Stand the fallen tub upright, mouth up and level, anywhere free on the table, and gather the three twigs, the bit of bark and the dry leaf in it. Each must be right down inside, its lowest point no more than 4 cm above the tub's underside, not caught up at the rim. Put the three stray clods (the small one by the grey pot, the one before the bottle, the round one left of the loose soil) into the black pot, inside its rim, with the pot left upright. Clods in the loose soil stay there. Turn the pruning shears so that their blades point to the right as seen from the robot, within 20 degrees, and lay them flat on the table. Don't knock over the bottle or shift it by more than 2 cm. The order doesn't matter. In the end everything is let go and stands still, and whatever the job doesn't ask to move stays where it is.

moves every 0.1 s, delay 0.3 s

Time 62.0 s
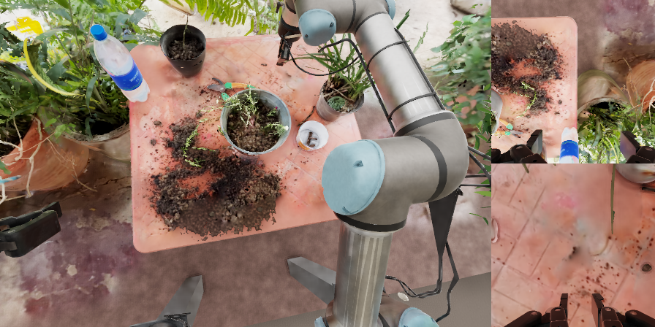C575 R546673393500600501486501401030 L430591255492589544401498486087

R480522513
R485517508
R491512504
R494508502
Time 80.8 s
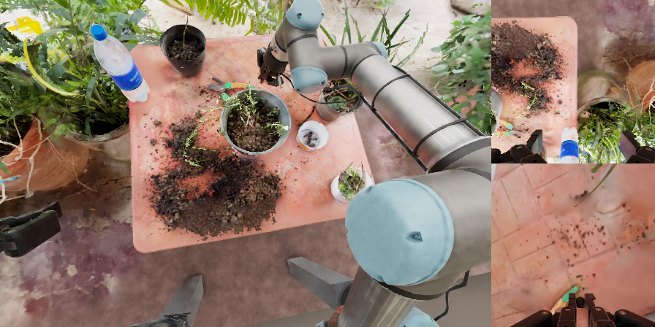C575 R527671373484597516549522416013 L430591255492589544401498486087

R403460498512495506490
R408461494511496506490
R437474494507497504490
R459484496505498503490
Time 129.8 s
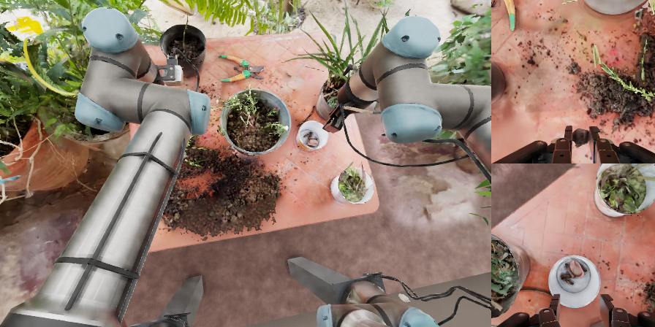C575 R576649322500600500453500412048 L454660337501599512508512401022

L506488576503492500490
L506488583503491500490
L505489585503490499490
L504491585504490499490
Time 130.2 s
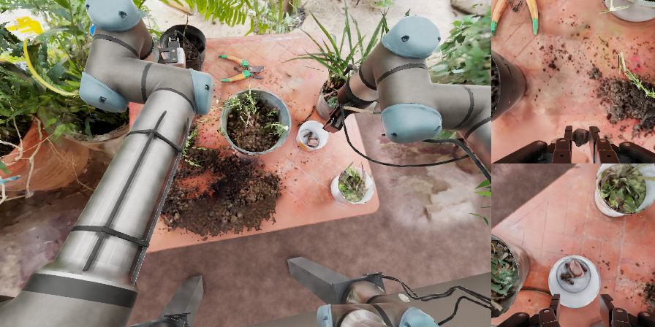C575 R576649322500600500453500412048 L455657349501599513512513402022

L503493582504490499490
L502495576504490499490
L501498569504490499490
L500500560503491499490
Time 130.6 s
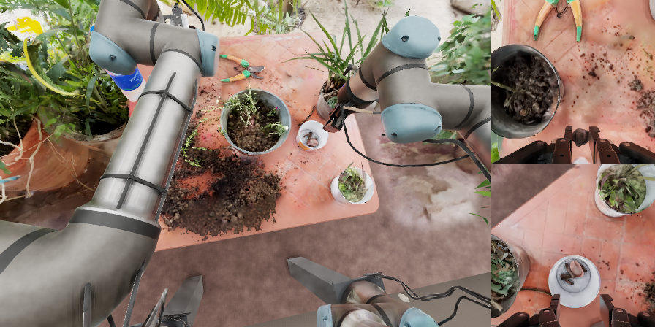C575 R576649322500600500453500412048 L457654369501599517520516403022

L499502551503491499490
L499504541502493499490
L498505531502494499490
L498505521501495499490
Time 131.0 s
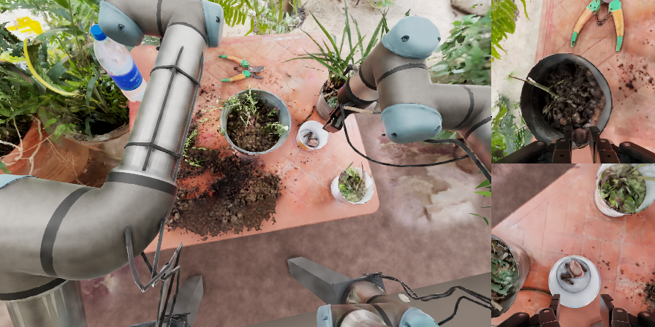C575 R576649322500600500453500412048 L457652387500598520527520406022

L498505513501497499490
L498505507
L498505504
L498505502
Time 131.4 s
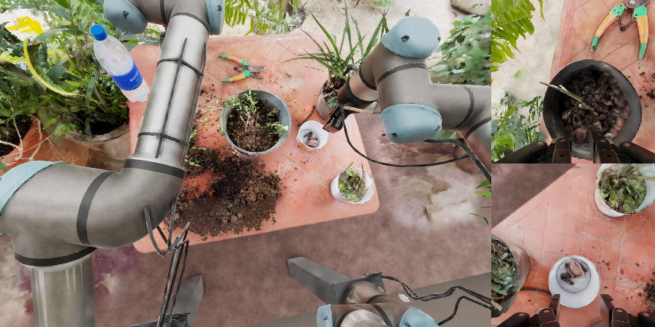C575 R576649322500600500453500412048 L457652395500597522532521408022

L498505501
L499504500
L499503500
L500502500
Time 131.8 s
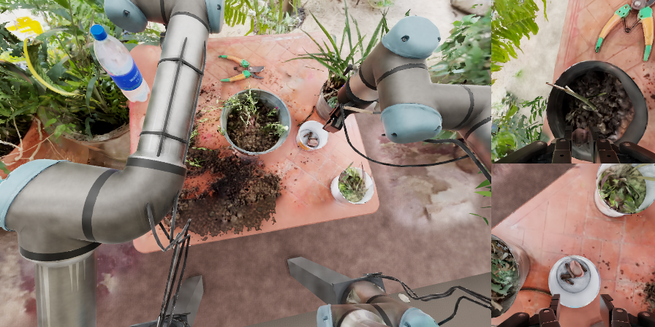C575 R576649322500600500453500412048 L457652397500597523533522408022

hold
hold
hold
hold
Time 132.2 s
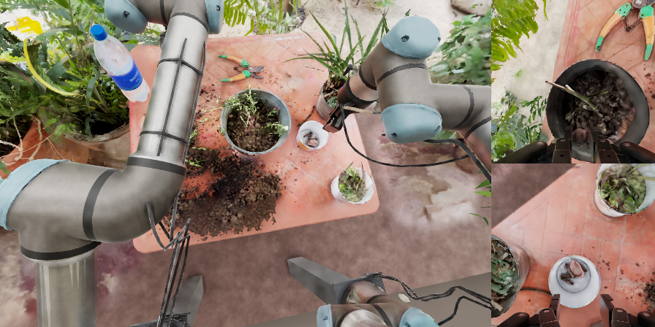C575 R576649322500600500453500412048 L457653397500597523534521408022

L500506500
L500511500
L500517500
L500520500
L500517500
L500517500
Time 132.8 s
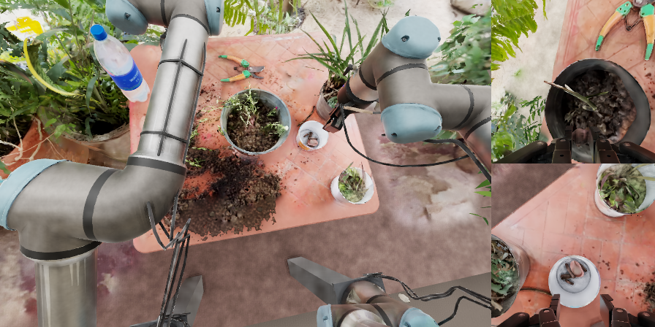C575 R576649322500600500453500412048 L457654397500597522534521408022

L500517500
L500518500
L500519500
L500516500
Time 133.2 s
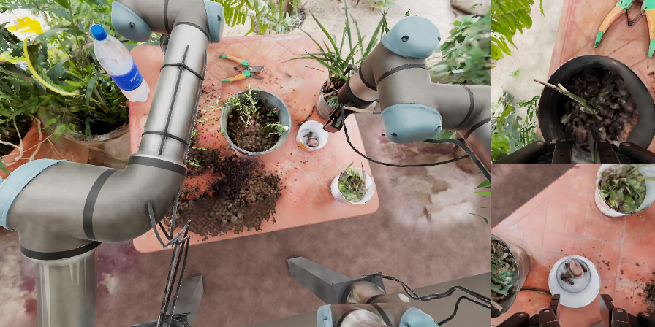C575 R576649322500600500453500412048 L457660397500598522534521408022

L500510500500500500514
L500505500500500500507
L500502500500500500507
L500501500500500500507
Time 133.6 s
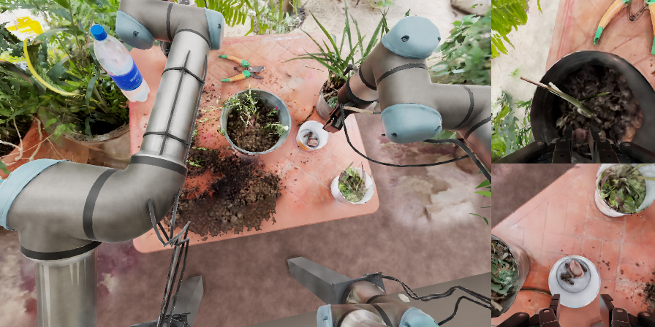C575 R576649322500600500453500412048 L457665397500597522534521408022

L500501500500500500507
hold
hold
hold
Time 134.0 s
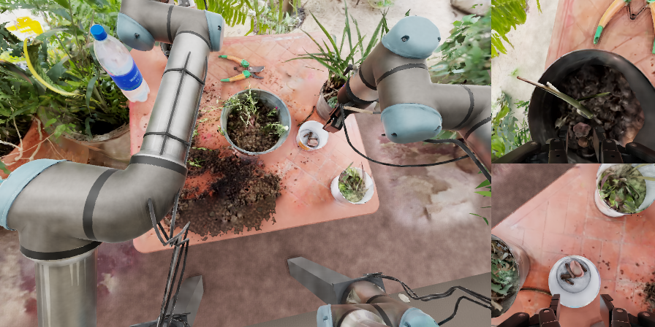C575 R576649322500600500453500412048 L457665397500597522534521408031

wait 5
L500483500
L500466500
L498453491497496500521
L496446482494492499521
L496456483495492499521
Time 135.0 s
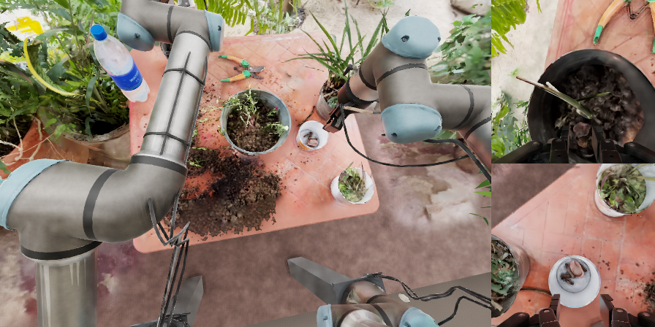C575 R576649322500600500453500412048 L457665397500597522534521408029

L497466486496494499521
L497477492498496500511
L499486496
L499490498
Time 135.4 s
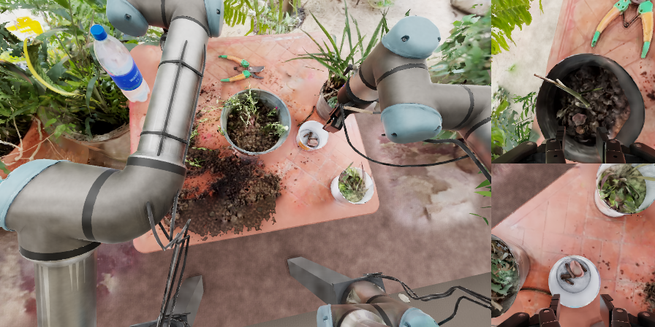C575 R576649322500600500453500412048 L456655394499598518538517409045

L499493499
L500495500
L500496500
L500498500
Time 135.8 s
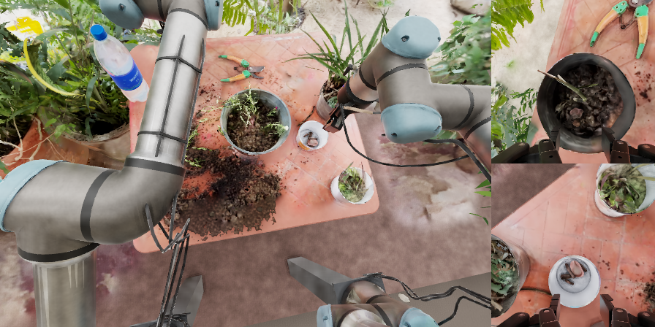C575 R576649322500600500453500412048 L456652392499599517540516410050

L501499500
hold
L501502500
L501502500
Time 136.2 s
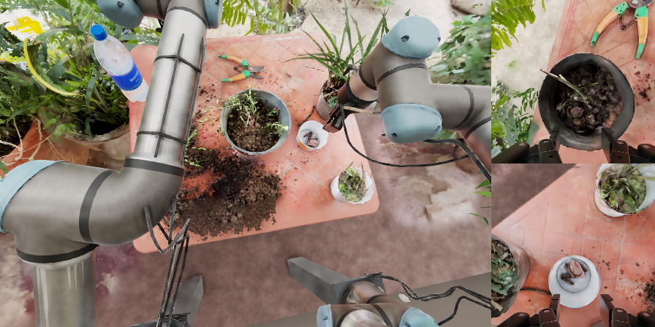C575 R576649322500600500453500412048 L456650392499599517540516410050

L501502500
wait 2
L500500498
L502499492
L504497482499499499500
L506494470498499499500
L507493456497498499500
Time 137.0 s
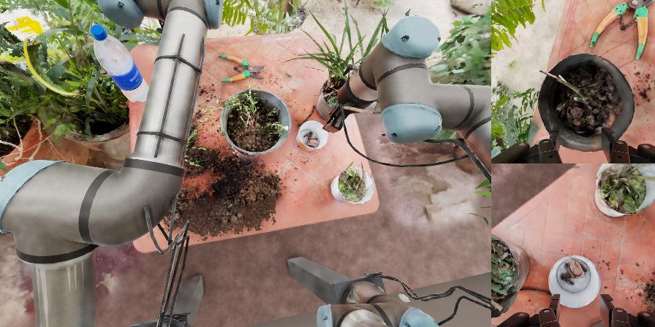C575 R576649322500600500453500412048 L456651392499599517540516410050

L508494443496498499500
L507496431495497500500
L506499423495497500500
L504501418495497500500
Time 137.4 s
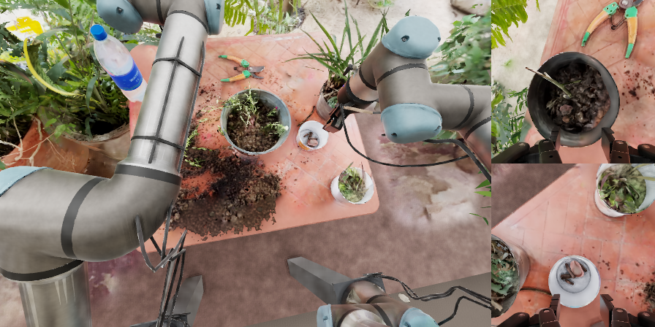C575 R576649322500600500453500412048 L457650386499599516541515410050

L502504420496498500500
L501505428496498500500
L500505444497498500500
L500503462
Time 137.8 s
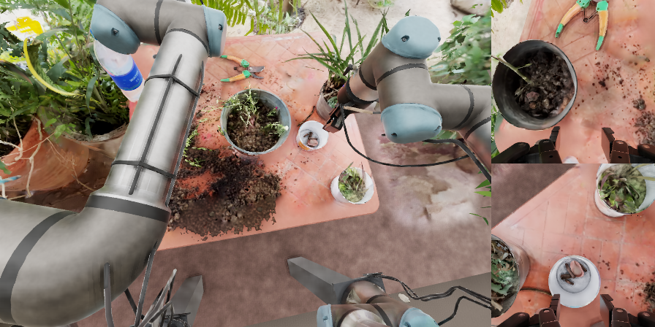C575 R576649322500600500453500412048 L459649368499599511543511410050

L500502478
L500500488
L500500494
L500499497
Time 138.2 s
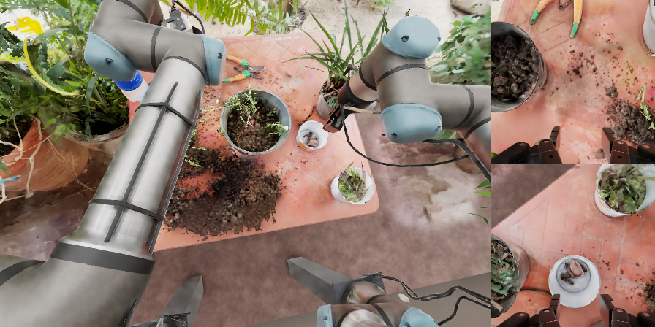C575 R576649322500600500453500412048 L459651354499600509544508411050

hold
hold
hold
L495510497
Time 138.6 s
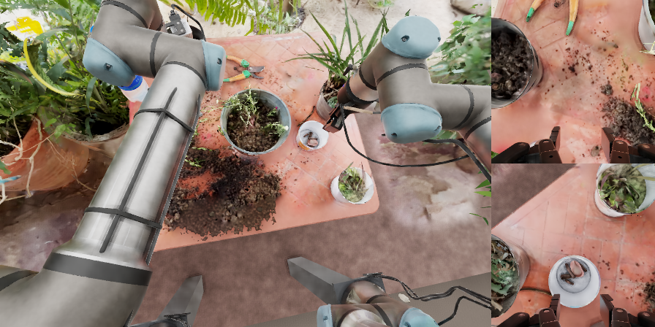C575 R576649322500600500453500412048 L459651352499600508544508411050

L482535487498499500500
L465567472495498499500
L450593456493497499500
L445603445492496499500
L456584454493497499500
L465567459494498500500
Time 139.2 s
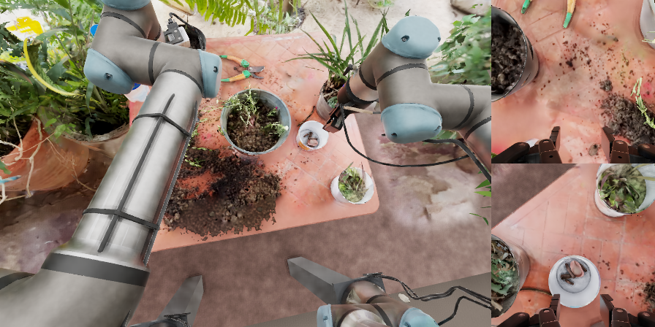C575 R576649322500600500453500412048 L456657349499600507545507411050

L478543473496499500500
L486526483
L492515491
L495509495
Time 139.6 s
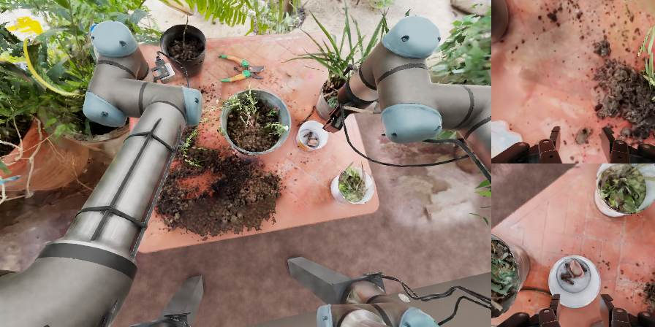C575 R576649322500600500453500412048 L445678338500600502548501412050

L497506498
L498505499
L499504499
L499502500
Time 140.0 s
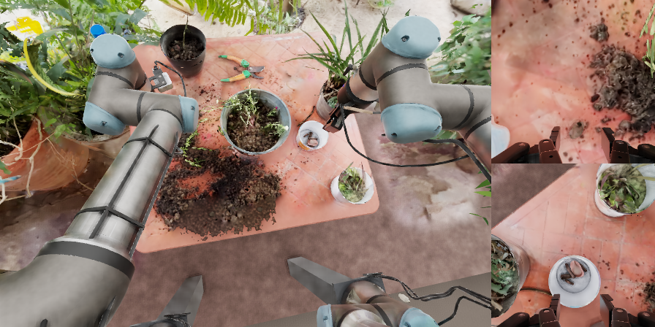C575 R576649322500600500453500412048 L443682335500600500548500412050

hold
hold
hold
hold
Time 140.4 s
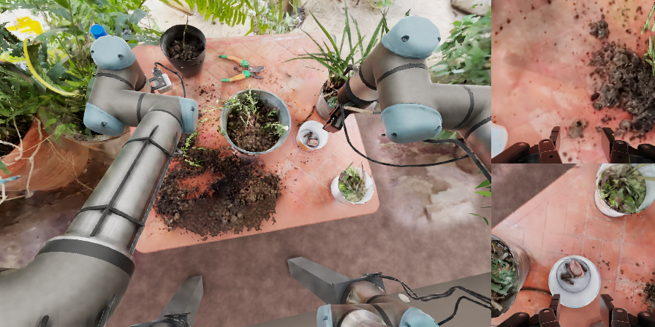C575 R576649322500600500453500412048 L442683334500600500548500412050

hold
L499502501500508500489
L498505501500516500489
L497508501500524500489
L496510502500529500490
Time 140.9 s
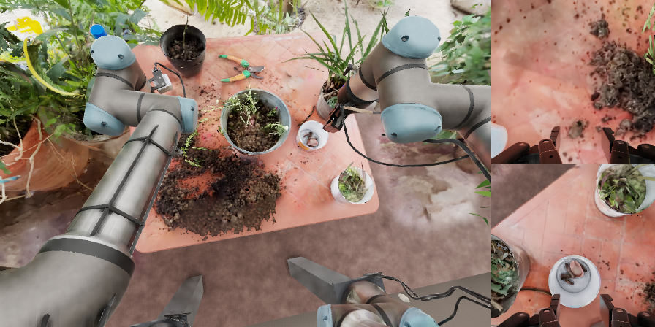C575 R576649322500600500453500412048 L442683334500600500548500412050

L496515502501529500495
L496518502500528500500
L496520501500524500500
L497518500500517500500
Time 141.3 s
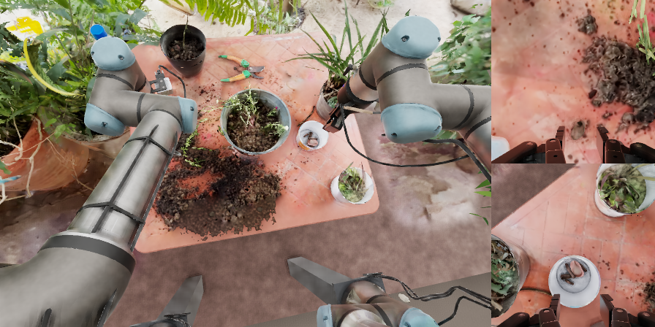C575 R576649322500600500453500412048 L442684335500600500532500405039

L498516500500511500500
L499511499500506500500
L500508499500503500500
L500505499500501500461
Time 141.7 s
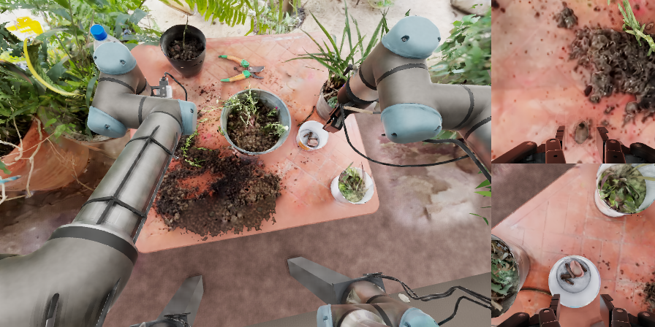C575 R576649322500600500453500412048 L441688335500600500512500401039

L500504499500501500461
L500503499500500500461
L500502499
L500501499500500500470
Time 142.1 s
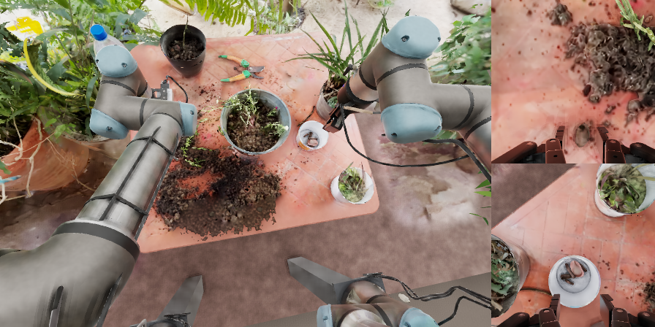C575 R576649322500600500453500412048 L441690335500600500508500400039

L500501499500500500485
L500501499500500500485
L500500499500500500485
hold
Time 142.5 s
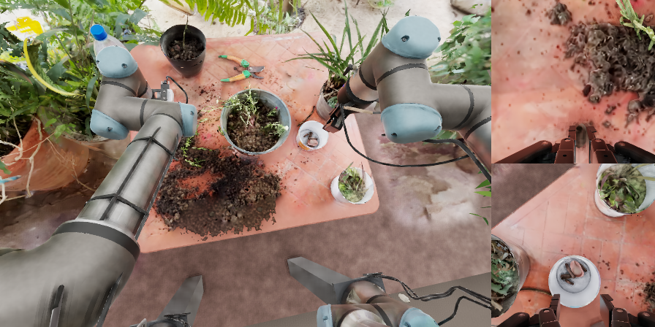C575 R576649322500600500453500412048 L441691335500600500508500400014

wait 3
L508483502500496499490
L516467504501493499490
L528453508502487499490
L538441514504483499490
L545438516504480498490
L549436516505478498490
L551436517505477498490
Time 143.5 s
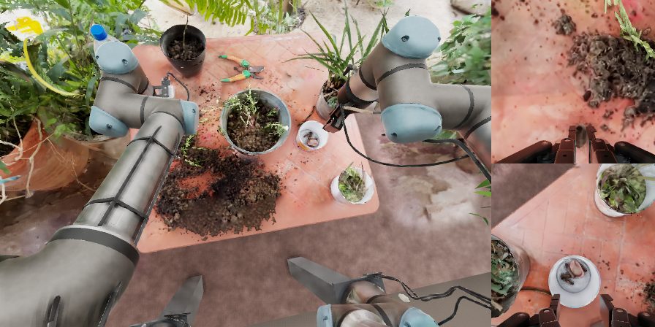C575 R576649322500600500453500412048 L444686336500600500514500401014

L552436517505476498490
L540450513504482498490
L528464509503487499490
L516478505502493499490
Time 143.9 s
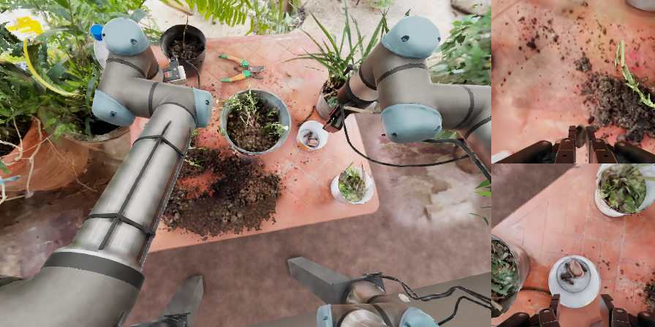C575 R576649322500600500453500412048 L455672340501600504531503405014

L509487503501496500490
L504492501
L503494501
L501495501
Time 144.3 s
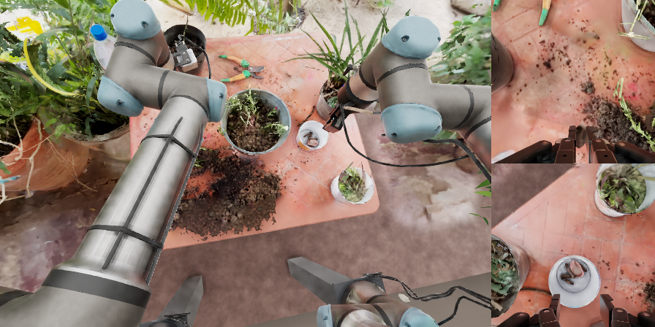C575 R576649322500600500453500412048 L462663342502600507543505410014

L501497500
L500498500
hold
hold
